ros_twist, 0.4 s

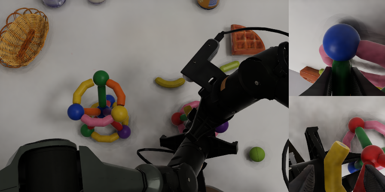R 201 -96 160, 0 28 -96, 78 -60 -18, 49. L 204 -127 47, 62 -39 -68, 17 91 -37, 17. Camera -2 4 805, 36 1 -93, 2 -100 -1

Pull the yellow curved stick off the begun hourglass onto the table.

right_twist: {linear: {x: -0.001, y: 0.000, z: 0.002}, angular: {x: 0.00, y: 0.00, z: 0.00}}
right_gripper: {position: 0.050}
left_twist: {linear: {x: 0.000, y: 0.000, z: 0.000}, angular: {x: 0.00, y: 0.00, z: 0.00}}
left_gripper: {position: 0.004}
